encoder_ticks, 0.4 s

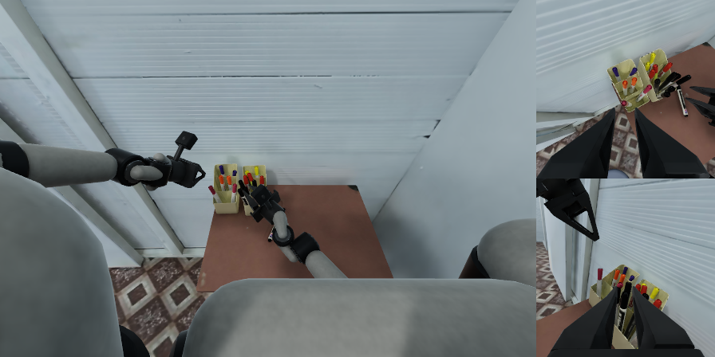R joints 18 10 -33 -103 -24 -11 -8, 491 123 177, 73 68 4, 64 -71 29, 23. L joints -71 65 -94 -92 80 4 -5, 518 278 227, 64 -31 -71, -43 -90 0, 29. Torso joints 709. Base. Camera 63 58 671, 70 0 -72, 0 -100 0
2258,2159,1667,873,1770,1922,1955,23,1236,2791,973,1002,2954,2089,1992,29,709,0,0,2048

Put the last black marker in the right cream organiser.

2204,2283,1661,765,1769,1997,1839,23,1236,2791,973,1002,2954,2089,1992,30,709,0,0,2048
